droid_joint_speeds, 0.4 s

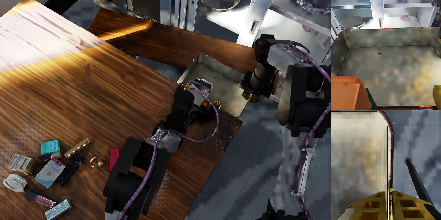R joints -23 139 104 -60 -3 29, 401 -393 -32, -6 8 -99, -79 -61 0, 2. L joints -43 146 89 35 10 4, 448 -227 11, 54 -75 -38, -81 -58 0, 93. Camera 70 39 812, 41 -15 -90, -33 -94 0

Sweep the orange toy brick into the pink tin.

[0.00, 0.03, 0.04, -0.05, 0.00, -0.01, 1.00, -0.03, 0.41, 0.91, -0.49, -0.02, -0.01, 0.00]
